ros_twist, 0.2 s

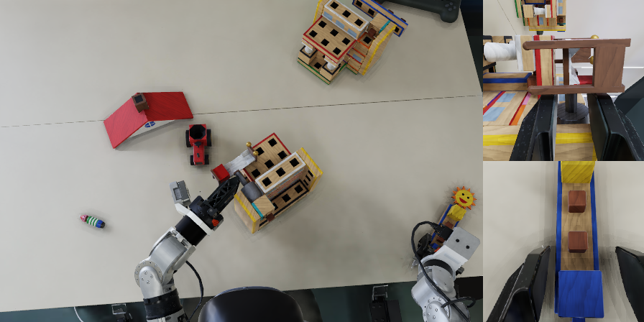R 166 -401 16, 54 -46 -70, -64 -77 1, 52. L 297 8 127, 69 -72 4, -3 3 100, 22. Camera 69 12 950, 31 -2 -95, -8 -100 0

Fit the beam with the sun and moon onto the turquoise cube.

right_twist: {linear: {x: 0.013, y: -0.014, z: -0.018}, angular: {x: 0.00, y: 0.00, z: 0.00}}
right_gripper: {position: 0.049}
left_twist: {linear: {x: 0.000, y: 0.000, z: 0.000}, angular: {x: 0.00, y: 0.00, z: 0.00}}
left_gripper: {position: 0.023}
